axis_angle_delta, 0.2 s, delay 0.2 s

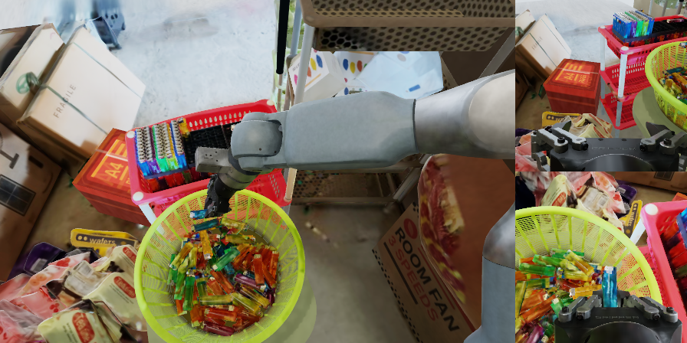R 499 82 687, 13 40 -91, 98 -18 6, 21. L 298 456 720, 76 -29 -59, -37 -93 -2, 104. Camera 132 71 1378, 53 -17 -83, -31 -95 0

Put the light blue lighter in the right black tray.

right position: 10.5 -7.5 2.2; rotation: -0.05 -1.00 -0.08 2.8; gripper: 0.8
